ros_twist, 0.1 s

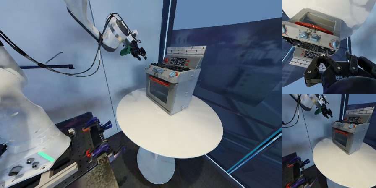R 691 164 419, 68 -10 -72, -4 98 -18, 74. Camera 210 -430 492, 53 70 -48, 79 -61 -1

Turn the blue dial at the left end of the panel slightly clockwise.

twist: {linear: {x: 0.027, y: -0.008, z: -0.066}, angular: {x: -0.02, y: -0.02, z: 0.01}}
gripper: {position: 0.037}
